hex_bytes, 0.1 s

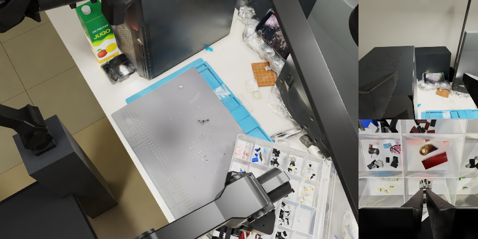R 114 835 123, 1 100 -1, -28 -1 -96, 3. L -94 494 543, 84 19 51, 51 3 -86, 86. Camera 948, 0 91 42, 100 0 0

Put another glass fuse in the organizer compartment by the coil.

7FB80082D800800800FE5800800800800800800016
